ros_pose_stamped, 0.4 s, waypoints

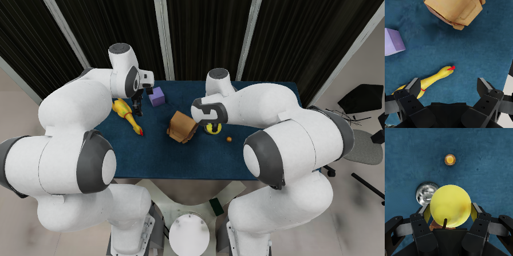R 422 -89 152, -2 -3 -100, -100 -1 2, 62. L 440 248 242, 1 0 -100, -98 -18 -1, 85. Camera -161 -26 1090, 51 4 -86, 6 -100 -1
right_pose: {position: {x: 0.4223, y: -0.0891, z: 0.1517}, orientation: {x: 0.712, y: -0.702, z: 0.003, w: 0.017}}
right_gripper: {position: 0.0617}
left_pose: {position: {x: 0.4401, y: 0.2476, z: 0.2423}, orientation: {x: -0.767, y: 0.642, z: -0.005, w: 0.002}}
left_gripper: {position: 0.0849}

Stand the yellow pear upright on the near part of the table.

right_pose: {position: {x: 0.3306, y: -0.1002, z: 0.1400}, orientation: {x: 0.721, y: -0.693, z: 0.001, w: -0.002}}
right_gripper: {position: 0.0218}
left_pose: {position: {x: 0.6085, y: 0.2365, z: 0.1471}, orientation: {x: -0.841, y: 0.541, z: 0.002, w: -0.003}}
